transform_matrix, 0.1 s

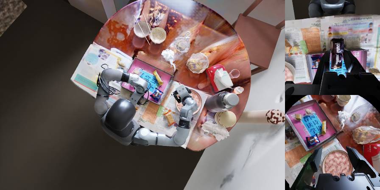R 349 -176 194, 36 51 -78, 89 -44 12, 63. L 178 20 134, -36 -1 -93, -2 100 0, 29. Camera 87 -80 1320, 10 7 -99, 56 -83 0
right matrix: 0.284 0.888 0.363 0.349 0.738 -0.444 0.509 -0.176 0.613 0.123 -0.781 0.194; gripper: 0.063
left matrix: -0.934 -0.020 -0.356 0.178 -0.018 1.000 -0.009 0.020 0.356 -0.002 -0.934 0.134; gripper: 0.029

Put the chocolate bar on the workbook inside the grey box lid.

right matrix: 0.283 0.888 0.363 0.349 0.738 -0.443 0.510 -0.175 0.613 0.123 -0.780 0.194
left matrix: -0.852 -0.392 -0.346 0.215 -0.354 0.920 -0.170 0.017 0.384 -0.022 -0.923 0.093; gripper: 0.024
